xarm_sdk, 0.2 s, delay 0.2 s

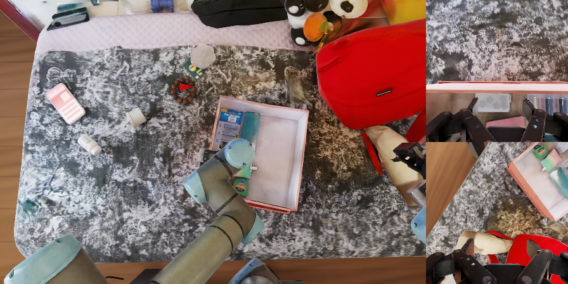R 396 -500 397, 9 -11 -99, 79 61 0, 88. L 468 -55 51, 4 17 -98, 98 -21 0, 75. Camera 328 -37 1097, 21 0 -98, -2 -100 0
right.set_servo_cartesian([395.5, -500.0, 397.3, 180.0, 8.3, 127.4])
right.set_gripper_position(850)
left.set_servo_cartesian([468.3, -55.3, 50.9, 179.9, -10.0, 77.9])
left.set_gripper_position(731)

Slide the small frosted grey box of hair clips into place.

right.set_servo_cartesian([395.5, -500.1, 397.1, 180.0, 8.4, 127.5])
right.set_gripper_position(845)
left.set_servo_cartesian([495.7, -58.2, 46.4, 179.8, -9.9, 77.9])
left.set_gripper_position(79)
